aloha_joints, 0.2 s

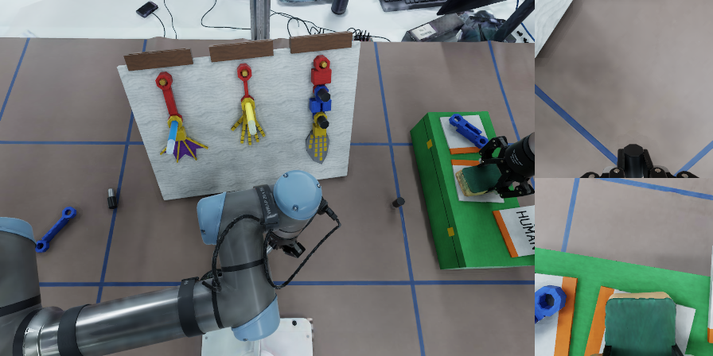R joints 59 -95 108 -76 126 120, 439 -560 124, 0 0 -100, -98 -18 0, 57. L joints -18 -145 -83 -81 -107 -31, 302 -47 56, -10 8 -99, -71 -70 2, 21. Camera 199 -14 797, 34 -2 -94, -1 -100 2
[-0.322, -2.533, -1.449, -1.421, -1.875, -0.534, 0.24, 1.022, -1.659, 1.883, -1.318, 2.196, 2.102, 0.65]

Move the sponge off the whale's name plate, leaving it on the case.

[-0.298, -2.594, -1.361, -1.412, -1.830, -0.278, 0.06, 1.022, -1.658, 1.879, -1.316, 2.196, 2.102, 0.47]
